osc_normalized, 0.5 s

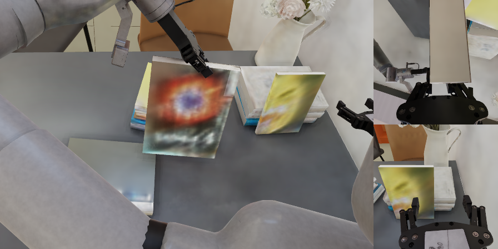R 490 -166 221, 87 39 -30, 42 -91 3, 70. L 406 194 283, -2 -73 -68, 93 23 -28, 22. Camera -70 197 737, 59 0 -81, 23 -96 17

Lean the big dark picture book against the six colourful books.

[0.000, 0.000, 0.000, 0.000, 0.000, 0.000, -1.00, 0.035, -0.042, 0.003, 0.007, -0.036, -0.100, 1.00]
